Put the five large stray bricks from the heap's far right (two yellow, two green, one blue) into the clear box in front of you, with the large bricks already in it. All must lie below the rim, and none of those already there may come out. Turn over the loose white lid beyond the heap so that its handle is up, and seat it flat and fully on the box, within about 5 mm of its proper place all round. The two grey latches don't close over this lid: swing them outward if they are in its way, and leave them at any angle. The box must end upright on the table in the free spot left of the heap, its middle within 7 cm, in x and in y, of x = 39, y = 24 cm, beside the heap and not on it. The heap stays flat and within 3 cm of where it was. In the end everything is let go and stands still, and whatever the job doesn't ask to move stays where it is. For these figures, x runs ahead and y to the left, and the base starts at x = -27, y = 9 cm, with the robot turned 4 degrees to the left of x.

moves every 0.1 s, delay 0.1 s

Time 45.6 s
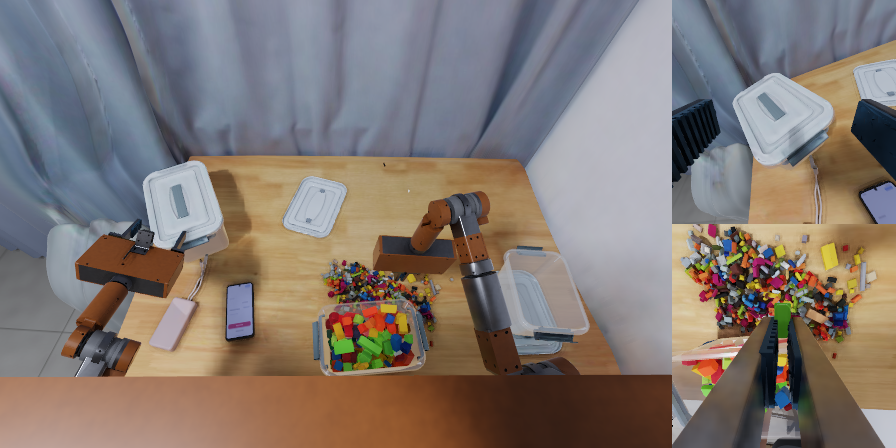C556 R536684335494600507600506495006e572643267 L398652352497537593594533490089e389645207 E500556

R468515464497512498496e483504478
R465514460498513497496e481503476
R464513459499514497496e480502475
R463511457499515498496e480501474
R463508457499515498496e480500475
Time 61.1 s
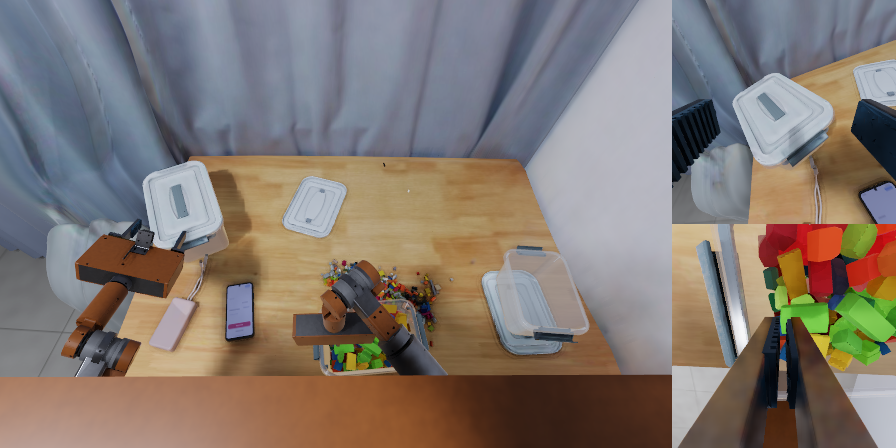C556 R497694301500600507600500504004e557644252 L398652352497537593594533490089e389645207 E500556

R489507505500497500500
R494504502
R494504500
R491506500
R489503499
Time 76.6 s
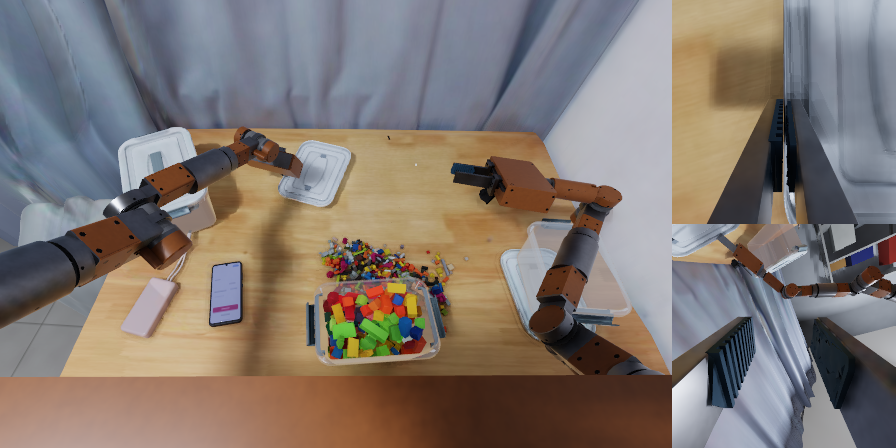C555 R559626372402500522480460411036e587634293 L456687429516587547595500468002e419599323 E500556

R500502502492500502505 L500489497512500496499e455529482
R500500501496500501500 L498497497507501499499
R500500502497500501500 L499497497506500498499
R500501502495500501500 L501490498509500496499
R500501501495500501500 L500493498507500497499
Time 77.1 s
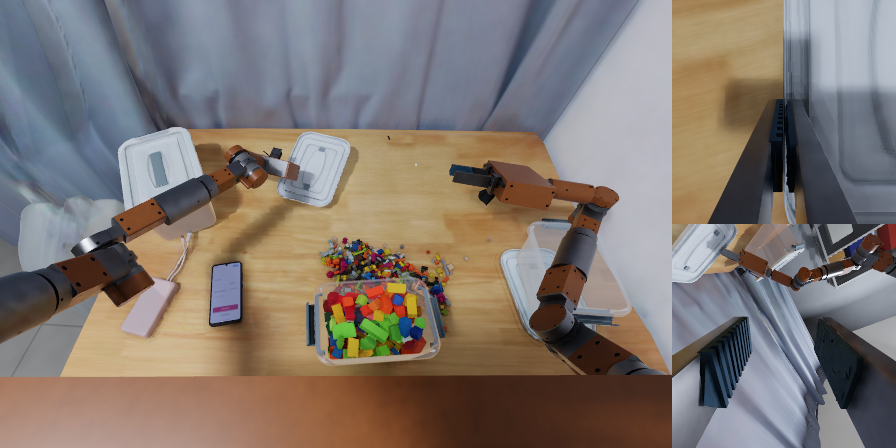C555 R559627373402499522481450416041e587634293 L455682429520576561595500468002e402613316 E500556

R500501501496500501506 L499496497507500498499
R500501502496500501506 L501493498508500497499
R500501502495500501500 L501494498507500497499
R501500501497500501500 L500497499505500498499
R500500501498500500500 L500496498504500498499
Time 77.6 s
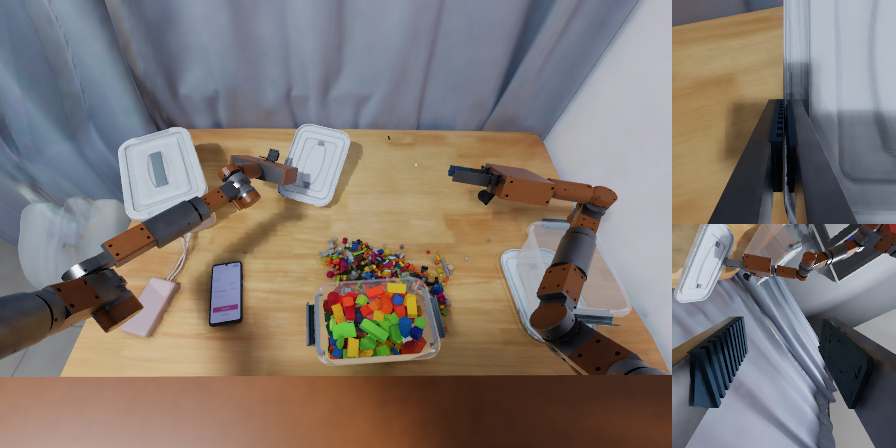C555 R559628374402500522482443420047e588634294 L455679428523567571595500468002e397622308 E500556

R500501502497500500500 L501494498505500498499
R500501501497500501500 L501495499506500498499e502510487
R500500501497500501500 L501496498505500498499
R500500501497500501500 L500496499504500499499
L501496499504500499499
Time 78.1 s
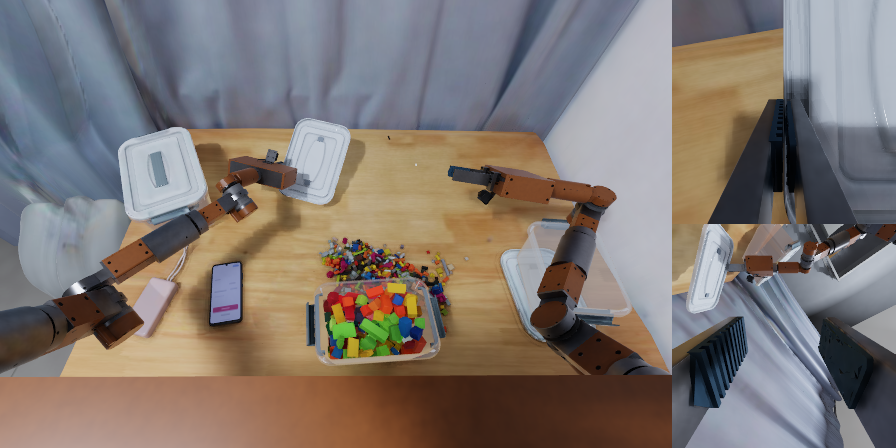C555 R559628374402500522483439423047e588633294 L456676428525559577595500468002e396626303 E500556

R500500500 L501497499503500498499
R500500501499500500500 L501497499503500498499
L500496499504500499499
R500500500498500500500 L500497499503500499499
L501497499503500499499
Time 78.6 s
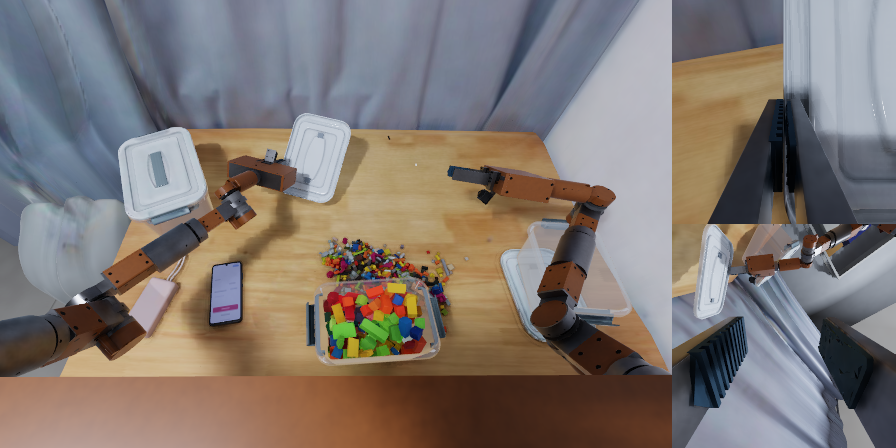C555 R559628375402500522483437424047e588633294 L456674428527552581595501468002e397630299 E500556

L501496499504500498499
L501498499
L500499499502499499499
L501497499503500499499
L501497499503500499499
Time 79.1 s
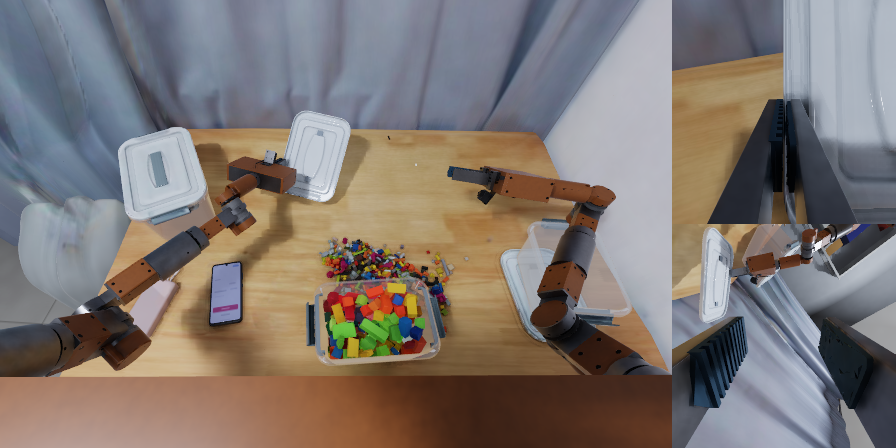C555 R559628375402500522483436425047e588633294 L456672427528547584595501468002e398633296 E500556

L500498499
hold
hold
hold
hold
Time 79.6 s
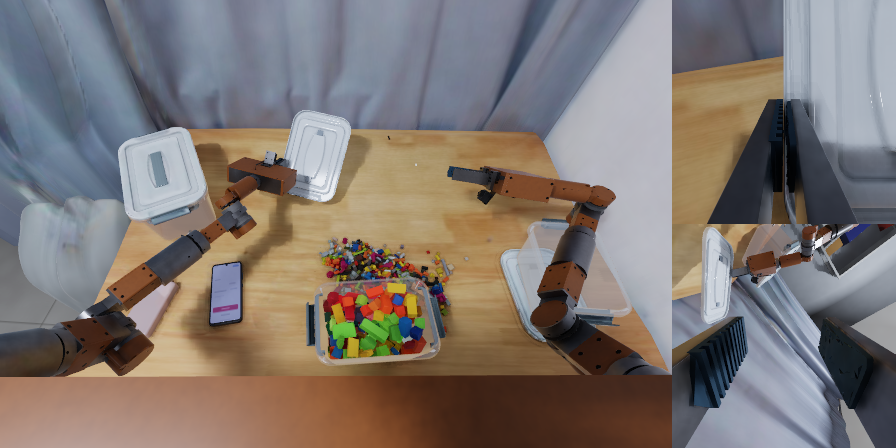C555 R559628375402500522483436425047e588633294 L456672427528545585595501469002e400635293 E500556

L507500496501501499499e504503496
L527500484502503500499e514509488
L551500469503504500499e527515478
L569495456504505500499e538519468
L577487447505505499499e546520459
L576475443506503497499e552518452
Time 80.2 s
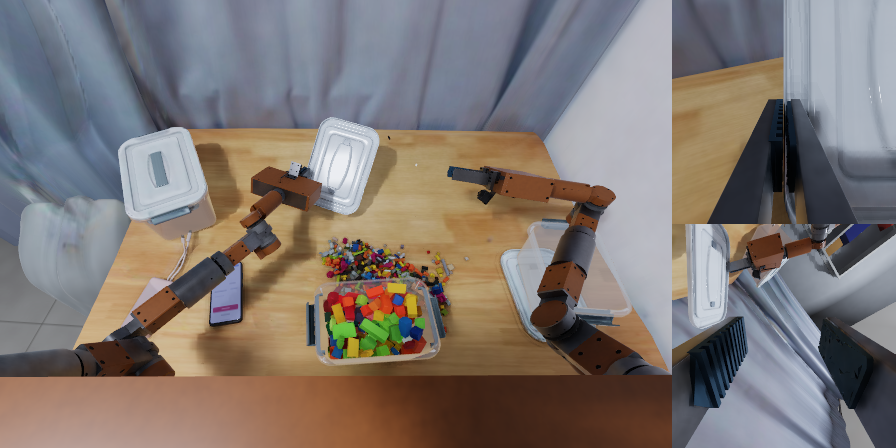C555 R559628375402500522483436425047e588633294 L479669413533540586593504463002e412640283 E500556

L566463443507500496499e555513447
L552454449507496495499e554506446
L535451456506493495499e552500449
L519452465505492495499e546495453
L506458474504492496499e538492461
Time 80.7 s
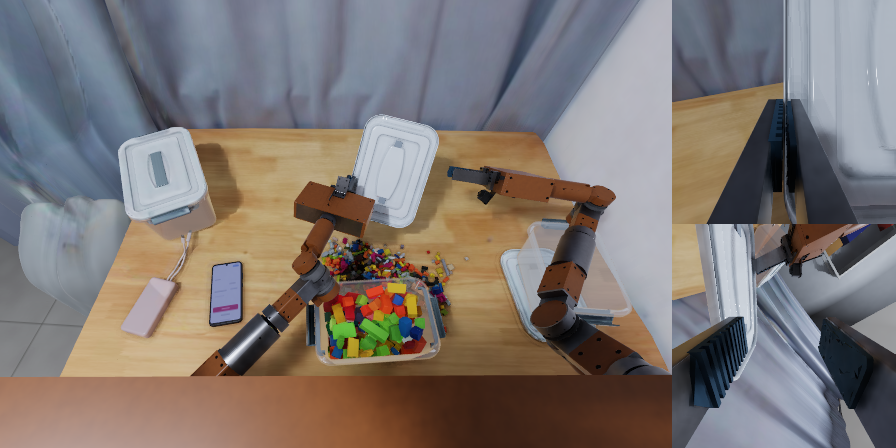C555 R559628375402500522483436425047e588633294 L506647387530526592595503468002e438645258 E500556

L498468482503492497499e529492471
L497481490501495498499e517494483
L499494496e507497494
hold
hold
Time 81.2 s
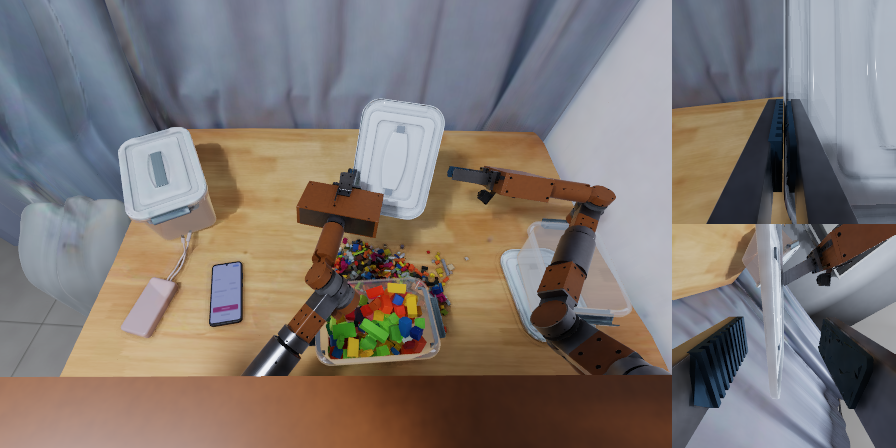C555 R559628375402500522483436425047e588633294 L506635381522522595597501477002e449642247 E500556

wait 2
R497500501
R494500502
R490500503 Le487505511
R487501504 Le483506514
R492500502 L500498501
R492500502501499501491
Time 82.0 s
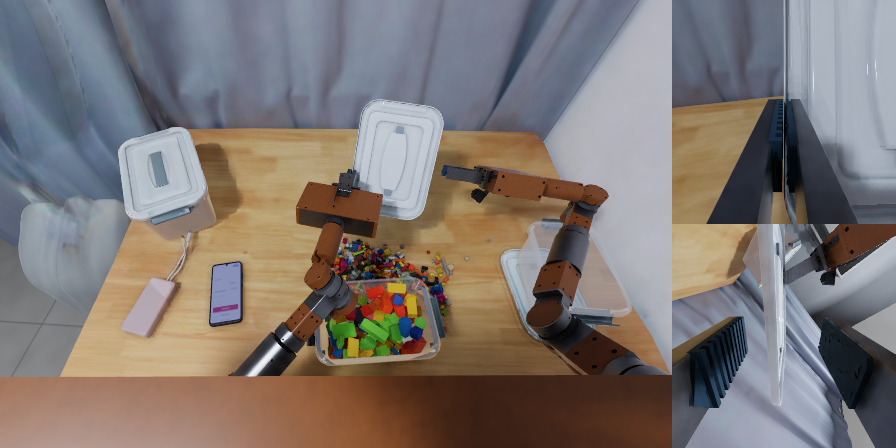C555 R556629376403500522483436425047e586633294 L505636381522522595597501478002e445644250 E500556

R488501504501499501491
R491500503 Le488503511
R491500502500500500494 Le485504513
R488500503500500500494
R491500502
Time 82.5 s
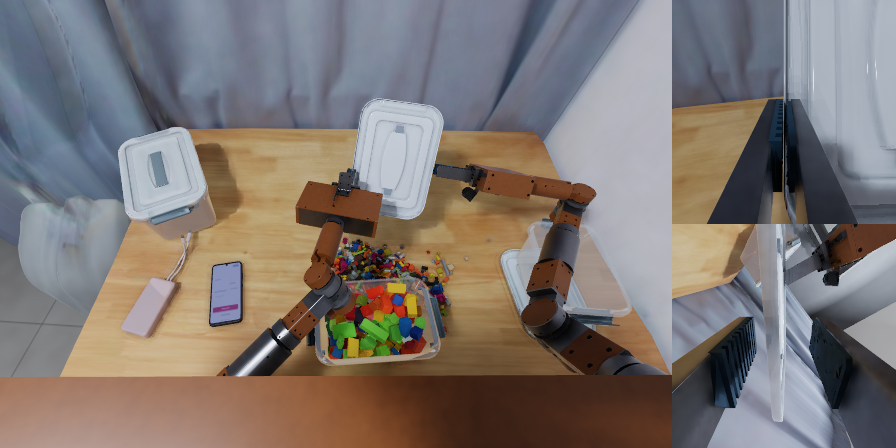C555 R551629378402499522484436425033e584633295 L505635381522522595598501478002e442645254 E500556

R492499502500500500495
R489499503500500500495 Le492501508
R489500502500500500495 Le490501509
R492499501
R496499501
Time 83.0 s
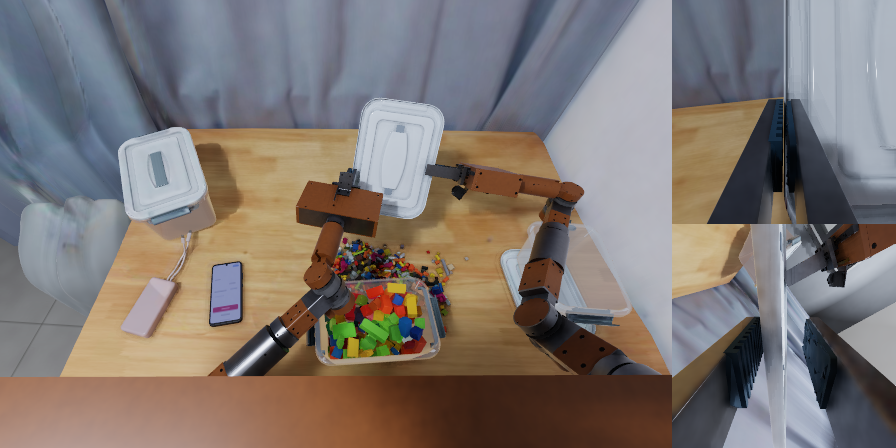C555 R546629379402499521484436425025e581632295 L506635381522521595597500478002e439645256 E500556

hold
R499500500500500500476
R498500500500500500476
R499499500500500500486
R499499500500500500490 Le496500504
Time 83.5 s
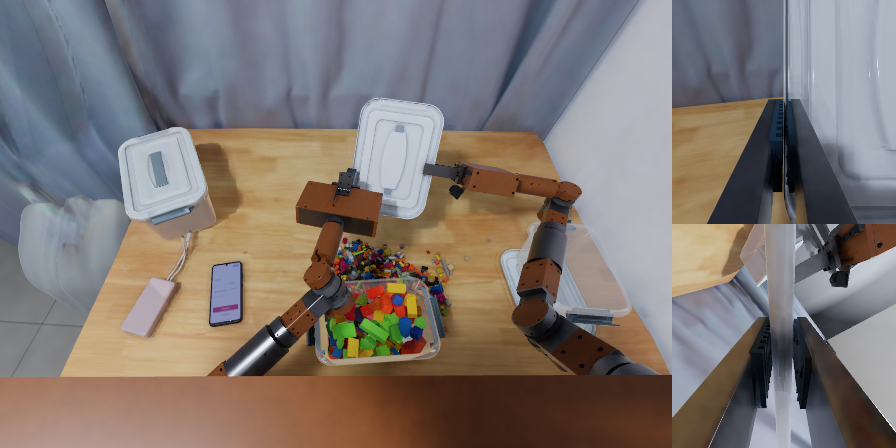C555 R545630379402499522483437424011e580632295 L505635381522522595598500478002e439645256 E500556

R500500500500500500490 Le496500504
R500500500499500500490
L500499499501500500517
L500499499501500500517
L500500499500500500511
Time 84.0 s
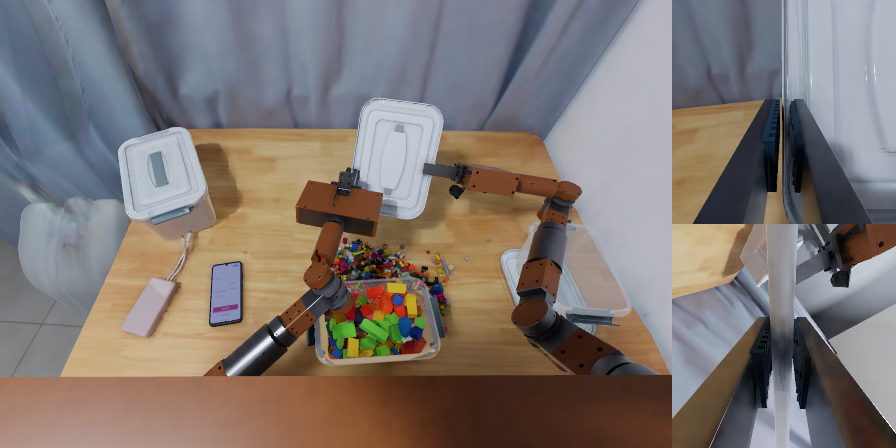C555 R545630379402500522483436425011e580632295 L506635381522521595597500478012e438645257 E500556

L500500500
R500500501 L499496497
R500501502 L498494494
R502500503 L498493492496500501500
R504498503 L497494491492500502500
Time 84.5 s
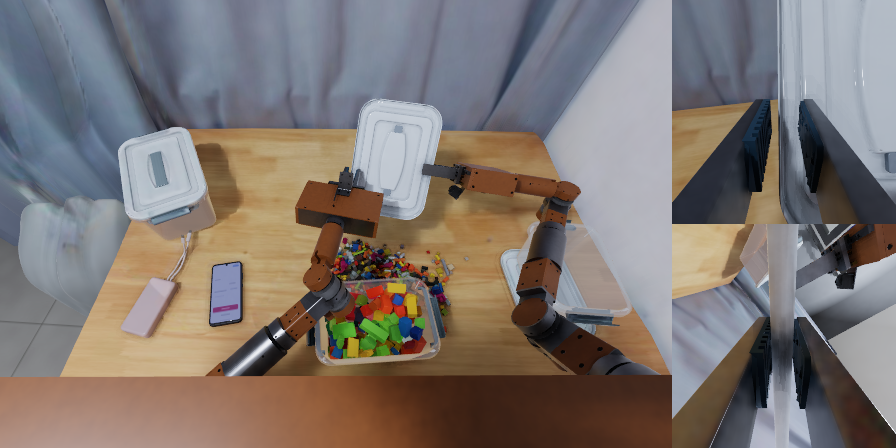C555 R544630380402500522484436425011e580632295 L505633379522522595597501478018e439645256 E500556

R503498502 L499493494495500500500
R505495503 L497493493492500501505e507495508
R507491503 L495493491486500503505e513491514
R509489503 L497488491486500503506
R509490503 L497489491486500503500
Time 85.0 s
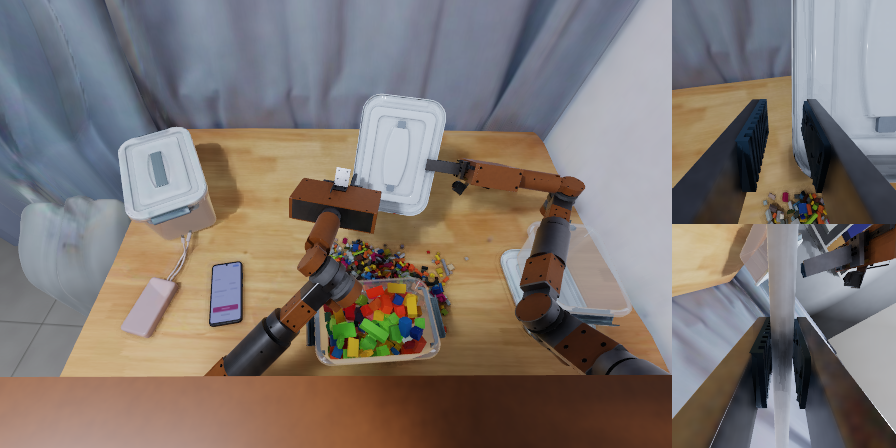C555 R547628381402500521484436425011e582631297 L503632374520541589598501478023e444643259 E500556

R508490504 L497490491485500502500
R508490504 L496489491485500502500e515483528
R506492502 L497490493489500502500e504487530
R505494501 L497490497494500502500
R502497501 L499495499497500501500
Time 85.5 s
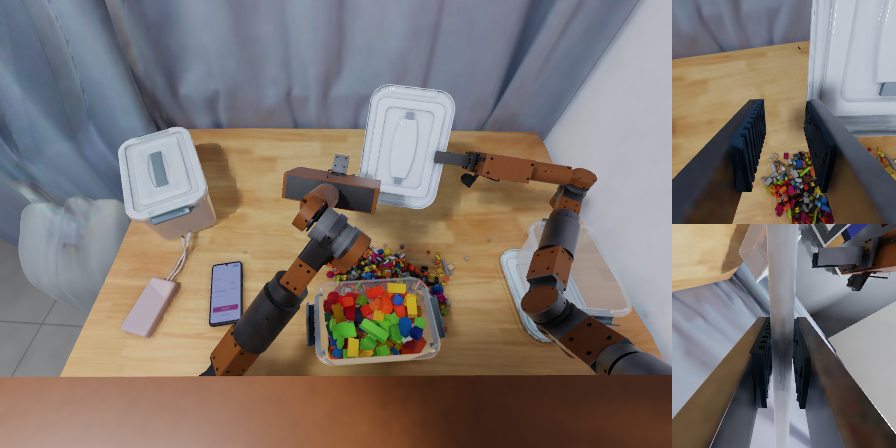C555 R550623382402500521484436425011e584629299 L501627370517563576597500478025e452635270 E500556

L501497500e498498506
Le496500505
hold
hold
hold
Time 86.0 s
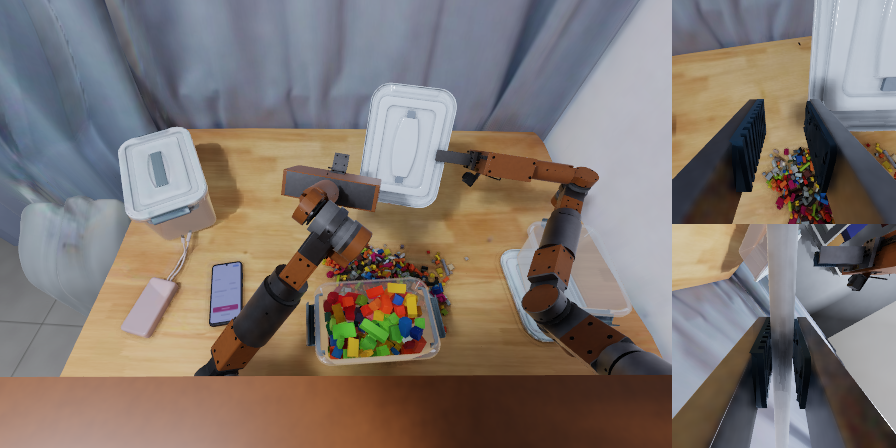C555 R551623383402500521484436425011e584629300 L501627369517564575597500478025e452634272 E500556

L502502499499501501500e500499501
L509508496496505503500e500497505
L517516491493511507500e499495510
L522522485491516510500e498493515
L525526480489521513500e498491519
L524529475487525515500e499489522
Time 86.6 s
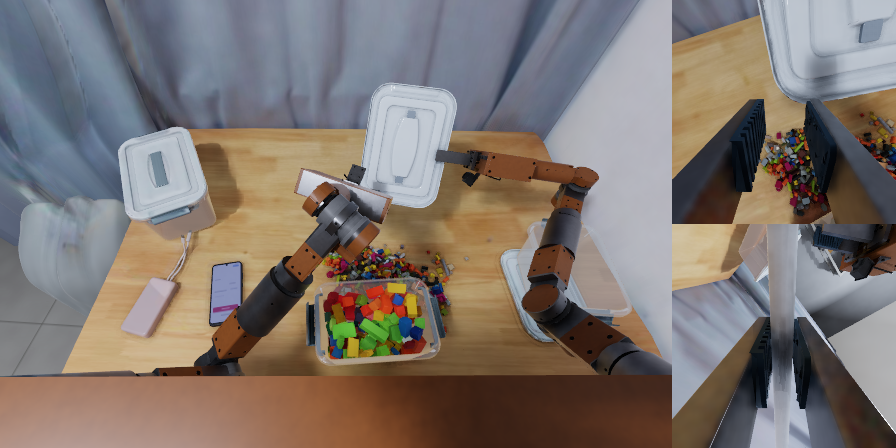C555 R551623383402500521484436425011e584629300 L508634365522573565593506463025e452633276 E500556

L520530470485527516500e499487524
L513529466484528517500e498485525
L506525464484529517500e498484525
L500520464484529516500e498483524
L494515466484528514500e498483523
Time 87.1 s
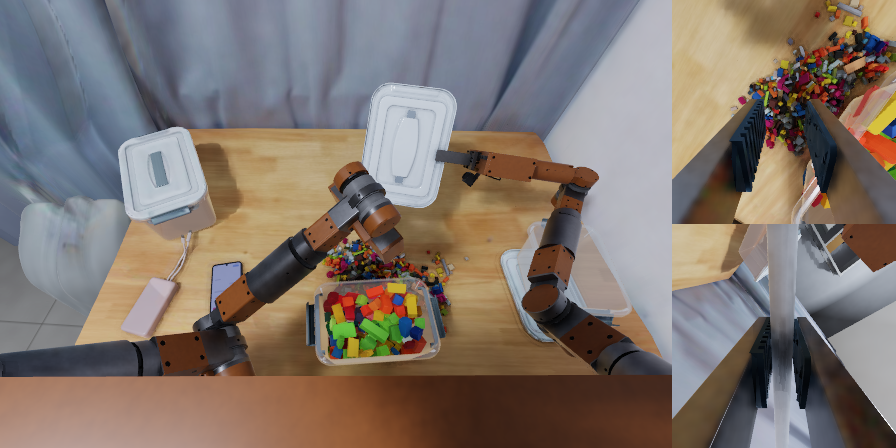C555 R551623383402500521484436425011e584629300 L517651345519595523552510415025e451625289 E500556

L489510469485526512500e498484520
L486505473487523510500e498486518
L487501479489519508500e499487515
L489499485491513506500e500489511
L494499492495507504500e500493506
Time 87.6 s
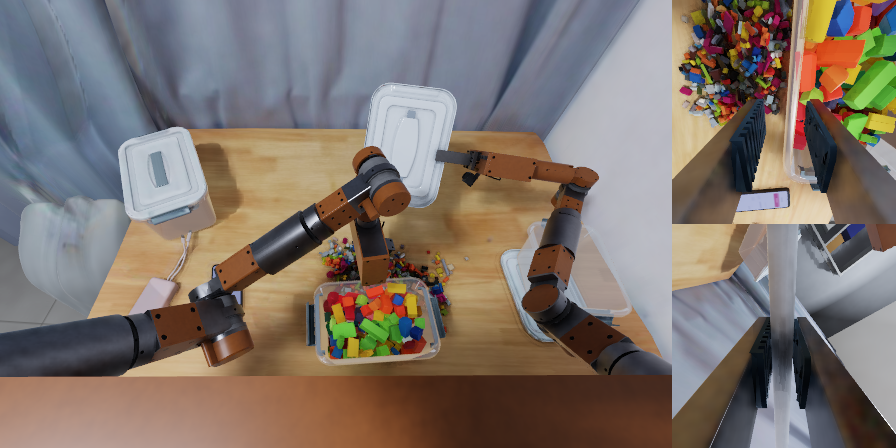C555 R551623383402500521484436425011e584629300 L511656329503600493511492401025e450618298 E500556

L498499498499503501500e500497503
hold
hold
hold
hold
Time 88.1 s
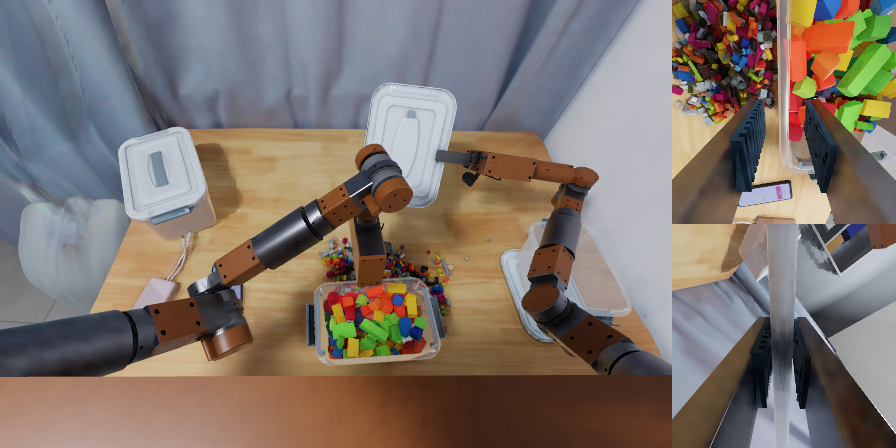C555 R551623383402500521484436425011e584629300 L510656328501599490507490401025e450617300 E500556

L500502500
L500504499
L500508498
L500512498
L500513498
L499513498
L499512498
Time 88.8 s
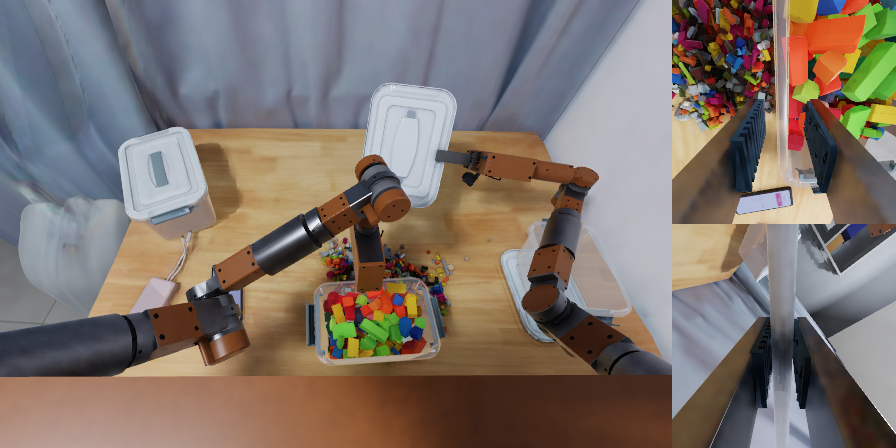C555 R551623383402500521484436425011e584629300 L510660327501600490507490401025e449619298 E500556

L500512499
L500512499
L500512498
L500509499
L499506499
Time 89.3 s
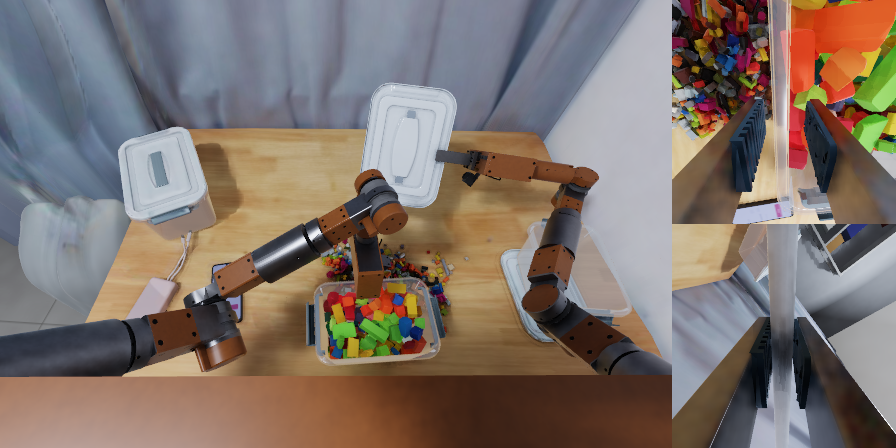C555 R551623383402500521484436425011e584629300 L510667327501599490507490401025e447621297 E500556

L499503500
Le504501496
L500500500500500500474e505501495
L501500498499500500474
L501500499499500500484
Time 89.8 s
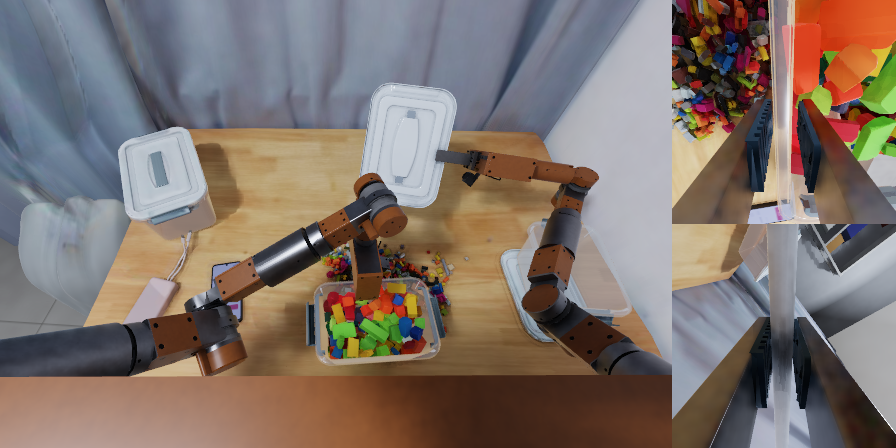C555 R551623383402500521484436425011e584629300 L510668327501600490507490401013e448622295 E500556

L500500500500500500490
L500500500500500500490
L500500500500500500490
R500500500507500498490 L500498500
R500500500514500497490 L500496500
R500500500522500495490 L500492500
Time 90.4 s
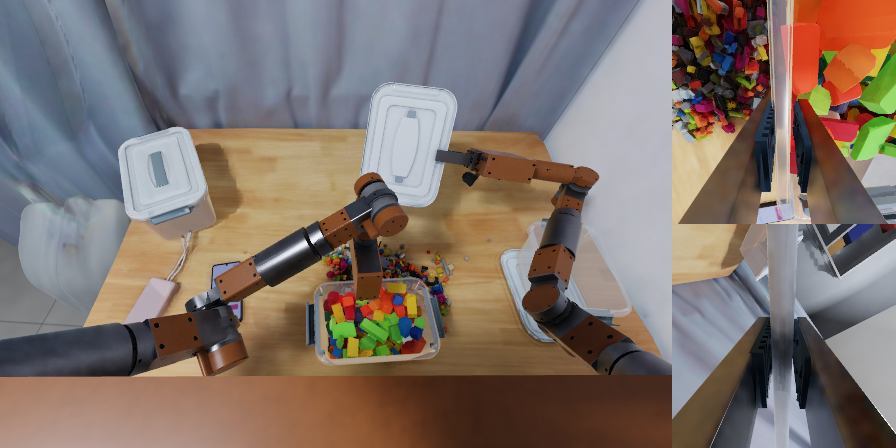C555 R551622383402499521483442420011e584629300 L510668327501599490507490401011e448622295 E500556

R500500500529500493490 L500489500
R500500500534500492490 L501487501
R501500500537500491490 L501486501
R501500499538500491490 L501486500
R500499499538500491490 L501486500
